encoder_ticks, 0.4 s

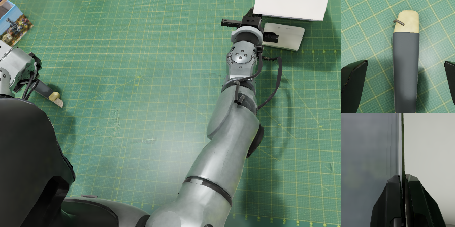R joints -89 -32 128 63 -35 25 9, 515 -237 135, 96 -17 -20, 18 98 0, 2. L joints -62 45 -7 39 -91 35 76, 371 339 73, 29 50 -81, 86 -51 0, 64. Camera 8 -199 694, 39 20 -90, 11 -98 -17
1039,1679,3509,2763,1650,2338,2155,2,1346,2562,1970,2486,1009,2447,2914,64

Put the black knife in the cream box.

1077,1709,3506,2817,1656,2343,2141,0,1358,2536,1950,2536,1049,2409,2852,58
